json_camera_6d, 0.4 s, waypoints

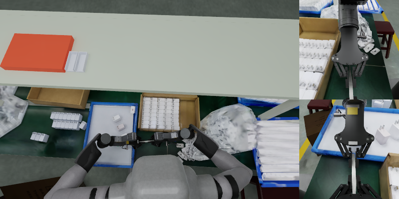R 1 265 1121, -83 28 49, -9 -92 38, 8. L -42 270 1123, 81 16 56, 8 92 -38, 7. Camera 1228, -1 -38 -93
{"right": {"position": [0.001, 0.265, 1.121], "rotation": [-0.557, -0.268, -0.786, -0.088, -0.922, 0.377], "gripper": 0.008}, "left": {"position": [-0.042, 0.270, 1.123], "rotation": [0.575, -0.354, -0.737, 0.082, 0.922, -0.379], "gripper": 0.007}}

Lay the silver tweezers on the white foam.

{"right": {"position": [0.001, 0.264, 1.121], "rotation": [-0.559, -0.268, -0.785, -0.087, -0.922, 0.376], "gripper": 0.023}, "left": {"position": [-0.041, 0.270, 1.124], "rotation": [0.576, -0.356, -0.736, 0.087, 0.922, -0.378], "gripper": 0.000}}
